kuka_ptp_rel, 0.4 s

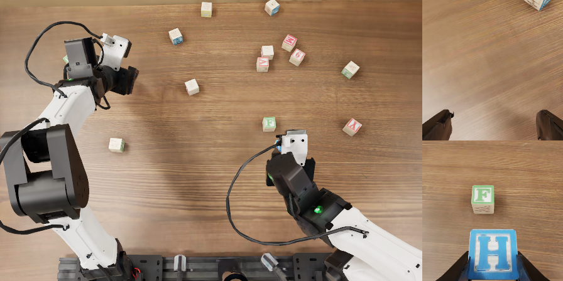R joints 40 64 21 -3 29 26, 267 -135 90, 78 2 -63, 3 -100 1, 29. L joints 7 113 71 -8 18 22, 498 261 80, 64 -23 -73, -36 -93 -2, 58. Camera 25 27 895, 32 1 -95, -1 -100 -1

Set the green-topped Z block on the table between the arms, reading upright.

R: PTP_REL {A1 1.64, A2 9.89, A3 4.33, A4 4.81, A5 1.27, A6 0.96}
R: GRIP(0.0)
L: PTP_REL {A1 3.30, A2 4.51, A3 8.00, A4 -4.83, A5 -5.40, A6 -5.49}
L: GRIP(59.2)
